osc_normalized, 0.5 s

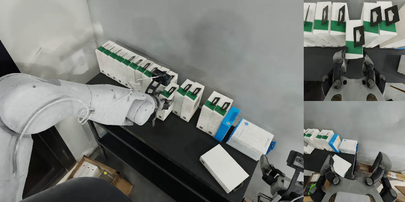R 557 -238 248, 95 14 -29, 15 -99 -1, 120. L 635 218 139, 79 0 -62, 0 -100 0, 36. Camera 163 -51 812, 51 36 -78, 58 -82 0

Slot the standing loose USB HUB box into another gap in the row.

[0.000, 0.000, 0.000, 0.000, 0.000, 0.000, -1.00, 0.091, 0.001, -0.020, -0.002, -0.056, -0.019, 0.60]
